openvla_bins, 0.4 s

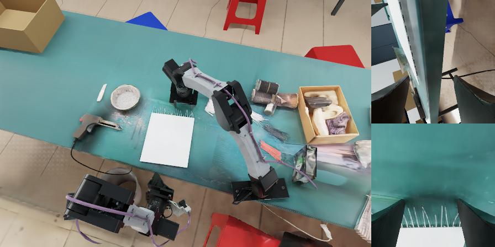R -9 -84 1039, 5 23 97, 99 13 -8, 71. L -114 228 897, 25 -59 77, -12 77 63, 59. Camera 902, -1 -46 -89

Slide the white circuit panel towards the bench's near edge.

129 154 114 128 134 138 212 128 128 128 128 128 128 169
